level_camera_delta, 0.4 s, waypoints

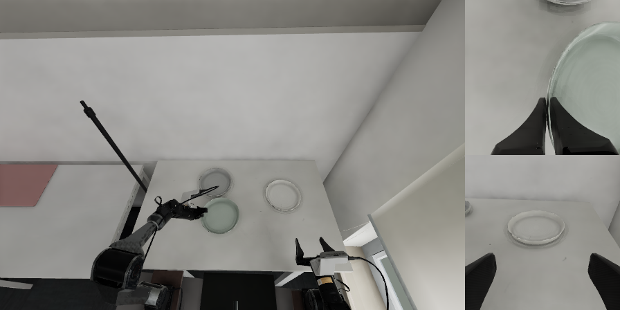R 283 773 209, -4 25 97, 100 0 4, 88. L -167 846 355, 37 89 27, 92 -39 2, 3. Camera 921, -2 76 65, 100 2 0

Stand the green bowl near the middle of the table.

L555500533503510500497
